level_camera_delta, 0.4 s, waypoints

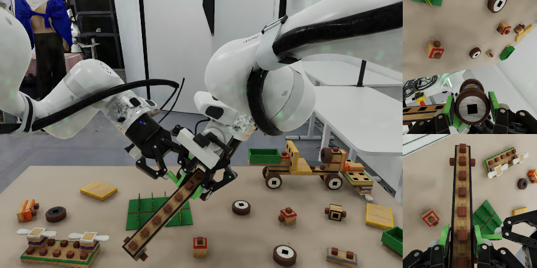R -24 348 578, -50 87 0, -75 -43 49, 32. L -35 343 639, 72 61 -32, 65 -45 61, 51. Camera 528, 0 36 93, 100 0 0

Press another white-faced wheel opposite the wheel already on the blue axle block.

R500501500500500500468 L507505496500500500460
